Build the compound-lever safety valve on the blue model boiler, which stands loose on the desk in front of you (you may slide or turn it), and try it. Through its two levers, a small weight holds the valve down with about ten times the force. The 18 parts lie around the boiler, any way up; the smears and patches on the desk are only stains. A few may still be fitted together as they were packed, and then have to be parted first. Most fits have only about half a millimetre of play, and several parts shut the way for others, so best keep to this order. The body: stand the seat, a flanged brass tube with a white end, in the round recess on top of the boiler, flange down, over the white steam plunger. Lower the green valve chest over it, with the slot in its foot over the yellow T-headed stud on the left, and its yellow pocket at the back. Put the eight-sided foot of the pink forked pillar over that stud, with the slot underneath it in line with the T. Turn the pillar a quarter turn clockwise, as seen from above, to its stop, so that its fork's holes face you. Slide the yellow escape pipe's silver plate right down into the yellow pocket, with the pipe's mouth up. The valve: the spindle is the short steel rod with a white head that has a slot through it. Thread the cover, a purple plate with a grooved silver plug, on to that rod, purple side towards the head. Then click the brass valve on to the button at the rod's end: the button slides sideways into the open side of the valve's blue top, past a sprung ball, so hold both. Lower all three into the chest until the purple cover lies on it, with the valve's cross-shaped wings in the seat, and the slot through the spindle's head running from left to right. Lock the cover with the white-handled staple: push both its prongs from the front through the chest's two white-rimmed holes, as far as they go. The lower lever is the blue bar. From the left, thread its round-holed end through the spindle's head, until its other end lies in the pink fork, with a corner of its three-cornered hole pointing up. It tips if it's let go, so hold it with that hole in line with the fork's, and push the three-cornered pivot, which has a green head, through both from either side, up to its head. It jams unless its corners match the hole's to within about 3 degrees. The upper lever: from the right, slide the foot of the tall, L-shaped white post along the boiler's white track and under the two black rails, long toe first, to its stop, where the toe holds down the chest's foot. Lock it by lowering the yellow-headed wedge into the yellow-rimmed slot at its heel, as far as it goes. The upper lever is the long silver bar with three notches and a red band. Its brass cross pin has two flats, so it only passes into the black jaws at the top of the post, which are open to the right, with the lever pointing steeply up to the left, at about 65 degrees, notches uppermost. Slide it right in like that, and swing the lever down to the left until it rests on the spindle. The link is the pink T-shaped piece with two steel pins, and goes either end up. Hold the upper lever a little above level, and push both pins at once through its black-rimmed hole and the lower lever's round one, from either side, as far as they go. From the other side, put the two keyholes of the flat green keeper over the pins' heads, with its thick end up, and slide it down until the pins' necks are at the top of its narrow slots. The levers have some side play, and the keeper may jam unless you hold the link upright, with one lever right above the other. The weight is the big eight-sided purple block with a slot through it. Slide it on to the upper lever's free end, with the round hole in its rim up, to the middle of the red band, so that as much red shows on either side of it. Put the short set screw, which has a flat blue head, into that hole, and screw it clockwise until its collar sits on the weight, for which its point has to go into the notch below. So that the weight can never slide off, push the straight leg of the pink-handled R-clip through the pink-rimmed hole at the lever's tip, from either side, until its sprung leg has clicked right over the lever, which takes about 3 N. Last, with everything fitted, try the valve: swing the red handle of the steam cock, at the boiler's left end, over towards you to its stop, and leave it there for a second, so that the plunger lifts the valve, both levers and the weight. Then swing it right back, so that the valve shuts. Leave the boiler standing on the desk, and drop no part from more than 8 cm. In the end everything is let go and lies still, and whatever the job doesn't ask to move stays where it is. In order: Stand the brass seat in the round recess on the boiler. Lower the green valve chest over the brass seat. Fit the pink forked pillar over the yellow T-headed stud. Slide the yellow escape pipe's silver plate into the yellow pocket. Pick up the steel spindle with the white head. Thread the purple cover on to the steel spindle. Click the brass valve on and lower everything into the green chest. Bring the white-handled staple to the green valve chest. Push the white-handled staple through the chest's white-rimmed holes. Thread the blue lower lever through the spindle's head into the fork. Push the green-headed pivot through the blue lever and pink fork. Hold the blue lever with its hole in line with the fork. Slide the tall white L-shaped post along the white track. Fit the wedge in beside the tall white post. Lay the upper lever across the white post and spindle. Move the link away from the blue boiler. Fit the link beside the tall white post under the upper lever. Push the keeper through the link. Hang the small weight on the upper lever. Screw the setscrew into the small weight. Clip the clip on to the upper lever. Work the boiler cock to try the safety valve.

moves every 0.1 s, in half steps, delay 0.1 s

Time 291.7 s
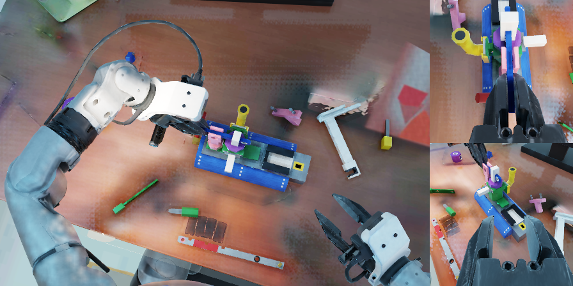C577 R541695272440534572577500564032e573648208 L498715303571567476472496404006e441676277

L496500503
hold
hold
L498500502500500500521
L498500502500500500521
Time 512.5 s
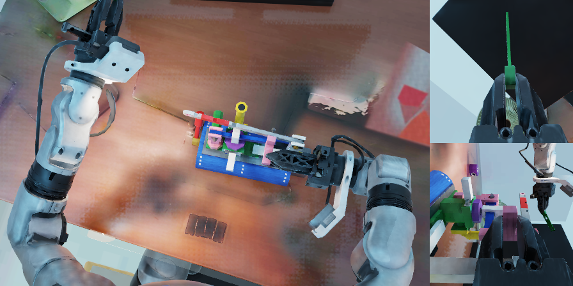C577 R521707291402502520498400500014e556679252 L468670346528483595576565489010e436693263

L652404474568518548492e539460555
L658408455573522549492e541456551
L659412436577524550492e540450547
L658424420579526550492e539446543
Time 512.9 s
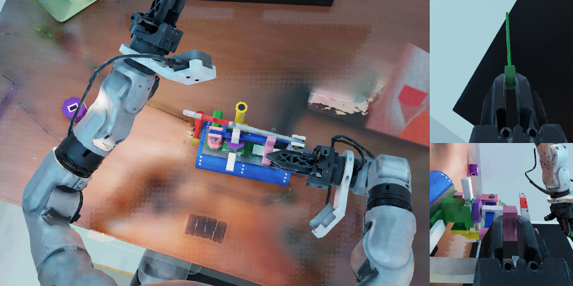C577 R521707291402502520498400500014e556679252 L494656343546460579553584511010e443687273

L651436407581528549492e538442537
L643454397581530551492e537440534
L636476392580532554492e536440528
L623496388580534554492e535438522
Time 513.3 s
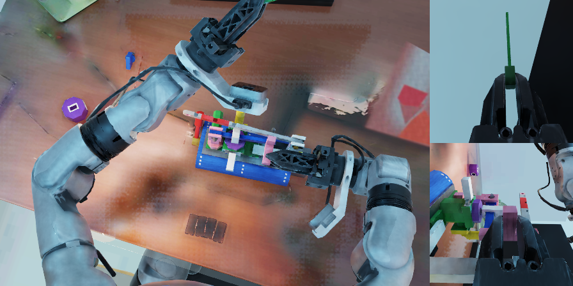C577 R521707291402502520498400500014e556679252 L520647328572449547531584544010e449677279

L606514394578534554492e532436518
L585530402576532554492e529434513
L567544416572530557492e526434507
L549554429568530558492e525436503
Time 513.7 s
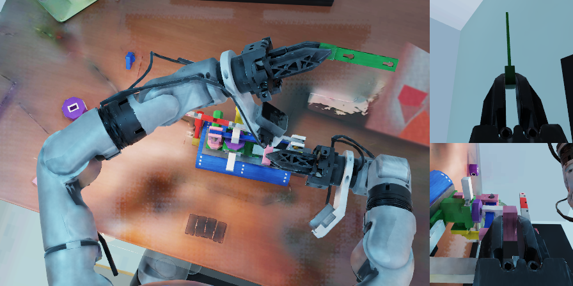C577 R521707291402502520498400500014e556679252 L538652311593465510517565574010e455667282

L530560447566526558492e524436499
L514560465562524559492e522438496
L497558482558520558492e519438492
L484556501554514557492e518442488
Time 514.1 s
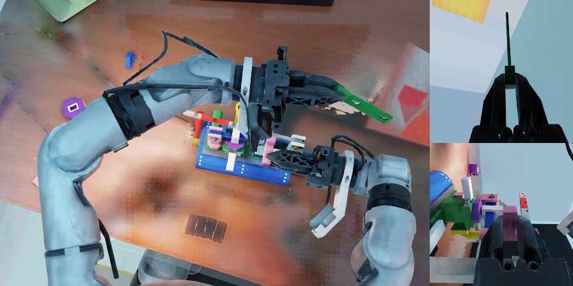C577 R521707291402502520498400500014e556679252 L542663303599497489511542590010e458658283

L470548514552510555492e513444485
L460538526547506554492e513448483
L452528534545502552492e511450482
L449516541542500549492e511454482
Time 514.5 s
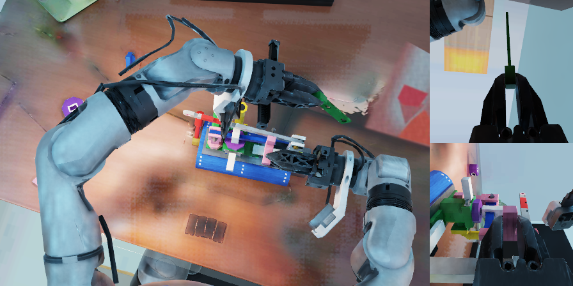C577 R521707291402502520498400500014e556679252 L538674305593535487508517598010e461649281

L443508544537498546492e509458482
L444496546534496540492e508460480
L443488544532492537492e506462480
L447482541529492533492e504466481
